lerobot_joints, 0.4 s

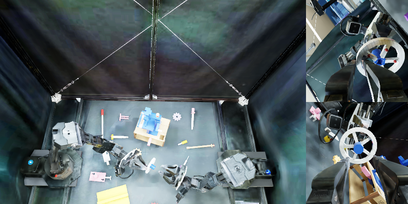R joints 25 23 56 -136 87 112, -25 -58 122, 32 95 7, 45 -21 87, 39. L joints 19 22 47 -129 78 -65, -20 20 149, -52 -85 6, 54 -38 -75, 9. Camera -214 21 1231, 45 -3 -89, 0 -100 3
{"right_j1.pos": 24.8, "right_j2.pos": 23.4, "right_j3.pos": 56.1, "right_j4.pos": -135.9, "right_j5.pos": 87.3, "right_j6.pos": 112.4, "right_grip.pos": 66, "left_j1.pos": 19.5, "left_j2.pos": 22.1, "left_j3.pos": 46.7, "left_j4.pos": -128.5, "left_j5.pos": 78.5, "left_j6.pos": -64.8, "left_grip.pos": 15}

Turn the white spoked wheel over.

{"right_j1.pos": 22.4, "right_j2.pos": 24.8, "right_j3.pos": 52.9, "right_j4.pos": -137.8, "right_j5.pos": 85.5, "right_j6.pos": 113.2, "right_grip.pos": 68, "left_j1.pos": 19.5, "left_j2.pos": 22.1, "left_j3.pos": 46.6, "left_j4.pos": -128.5, "left_j5.pos": 78.5, "left_j6.pos": -64.8, "left_grip.pos": 0}
